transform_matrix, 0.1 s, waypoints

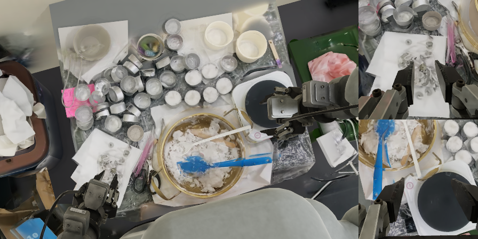R 253 -182 138, 11 45 -88, 98 -19 3, 60. L 209 168 66, 56 -30 -77, -47 -88 1, 25. Camera 113 32 1289, 15 -3 -99, -22 -98 0
right matrix: 0.154 0.982 0.114 0.253 0.872 -0.189 0.452 -0.182 0.465 0.030 -0.885 0.138; gripper: 0.060
left matrix: 0.682 -0.471 0.560 0.209 -0.359 -0.882 -0.304 0.168 0.637 0.006 -0.771 0.066; gripper: 0.025

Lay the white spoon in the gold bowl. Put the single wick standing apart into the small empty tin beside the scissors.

right matrix: 0.175 0.976 0.126 0.253 0.864 -0.214 0.456 -0.190 0.473 0.029 -0.881 0.143
left matrix: 0.679 -0.471 0.563 0.209 -0.365 -0.882 -0.298 0.168 0.637 -0.003 -0.771 0.066
